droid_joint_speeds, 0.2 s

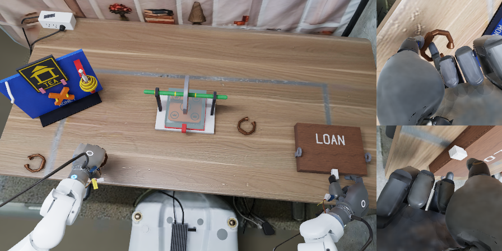R joints -100 -26 15 -138 0 -57 -36, 349 -508 81, 57 -1 -82, 1 100 -1, 31, tips -62 -143 232, -59 -184 231, -28 -136 138, -7 -141 132, 7 -153 121. L joints 103 62 -4 -141 67 28 -31, 356 307 56, 1 28 -96, 98 17 6, 11, tips -59 157 217, -60 177 218, -32 148 126, -15 158 120, 5 161 111. Camera 110 -17 1036, 39 2 -92, 5 -100 0

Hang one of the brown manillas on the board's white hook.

[0.28, -0.49, -0.29, 0.27, -0.13, 0.18, 0.15, 0.65, 0.000, 0.000, 0.000, 0.000, 0.000, 0.000, 0.000, 0.000, 0.000, 0.000, 0.000, 0.000, 0.000, 0.000, 0.000, 0.40, 0.27, -0.39, 0.03, 0.42, -0.16, 0.13, 1.00, 0.000, 0.000, 0.000, 0.000, 0.000, 0.000, 0.000, 0.000, 0.000, 0.000, 0.000, 0.000, 0.000, 0.000, 0.000]
